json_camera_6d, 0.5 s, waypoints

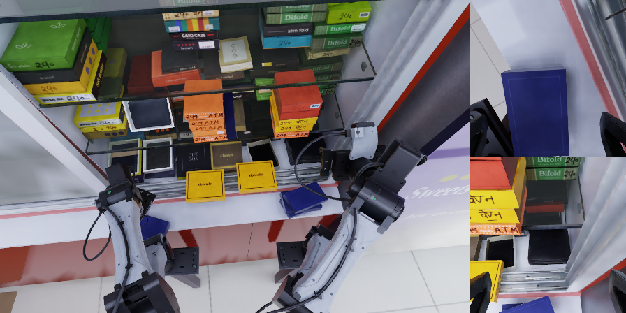R 270 -17 680, -6 -47 88, 100 -9 2, 98. L -304 188 830, -22 41 89, 35 -82 46, 97. Camera 896, -1 -50 -87
{"right": {"position": [0.270, -0.017, 0.680], "rotation": [-0.070, -0.878, -0.474, 0.996, -0.089, 0.019], "gripper": 0.098}, "left": {"position": [-0.304, 0.188, 0.830], "rotation": [-0.913, -0.406, -0.037, 0.346, -0.819, 0.459], "gripper": 0.097}}

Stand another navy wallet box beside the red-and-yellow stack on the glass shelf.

{"right": {"position": [0.270, -0.017, 0.680], "rotation": [-0.070, -0.878, -0.474, 0.996, -0.090, 0.019], "gripper": 0.098}, "left": {"position": [-0.307, 0.201, 0.839], "rotation": [-0.945, -0.326, -0.003, 0.285, -0.832, 0.477], "gripper": 0.098}}
